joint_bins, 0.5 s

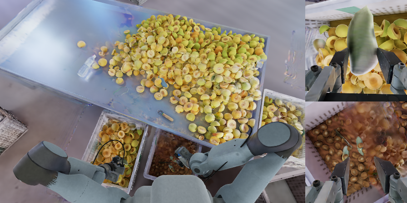R joints -114 -60 62 145 133 -7 36, 257 -83 381, 23 20 -95, 72 -70 3, 37. L joints 92 52 8 -142 -18 6 -23, 245 292 356, 38 -23 -90, -85 29 -44, 38. Camera 73 59 1528, 46 2 -89, 0 -100 -2

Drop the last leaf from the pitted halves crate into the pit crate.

178 144 129 109 140 75 85 95 153 130 64 113 131 166 153 0
